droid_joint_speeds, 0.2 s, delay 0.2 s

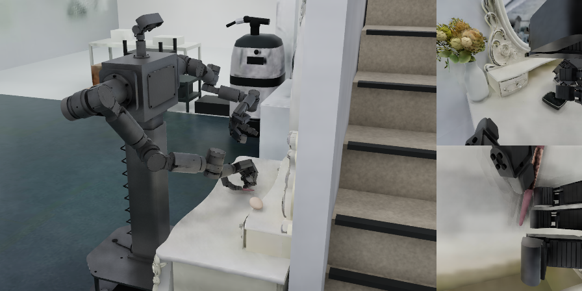R joints -69 119 -129 40 84 -29 49, 420 102 12, 30 -6 -95, -57 -81 -13, 9, tips -61 -81 123, -61 -97 122, -35 -107 114, -6 -90 64. L joints -80 -20 -91 81 -141 -101 -2, 352 428 163, 83 -4 -55, 4 -99 13, 112, tips -60 53 145, -86 178 129, -65 205 125, -11 105 32. Camera 942 -1679 892, -32 88 -34, 94 34 0

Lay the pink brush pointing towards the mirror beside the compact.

[-0.03, -0.02, -0.07, 0.07, -0.02, 0.04, 0.06, 0.85, 0.000, 0.012, 0.014, 0.000, 0.000, 0.000, -0.010, -0.030, 0.031, 0.000, 0.000, 0.000, 0.00, 0.00, 0.00, 0.00, 0.00, 0.00, 0.00, 0.11, 0.000, 0.000, 0.000, 0.000, 0.000, 0.000, 0.000, 0.000, 0.000, 0.000, 0.000, 0.000]
